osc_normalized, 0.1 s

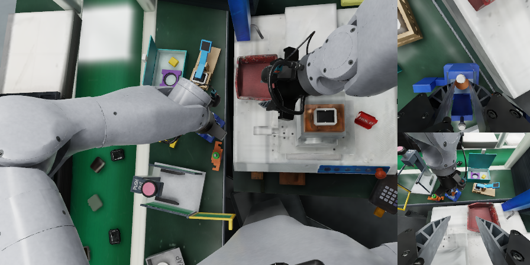R 308 -97 155, 24 52 -82, 91 -42 0, 48. L 310 66 -16, -1 -1 -100, -82 -58 1, 26. Camera 136 -40 829, 20 15 -97, -31 -93 -21

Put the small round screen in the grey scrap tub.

[0.000, 0.000, 0.000, 0.000, 0.000, 0.000, -0.20, -0.002, 0.002, 0.083, 0.000, 0.000, 0.000, 1.00]
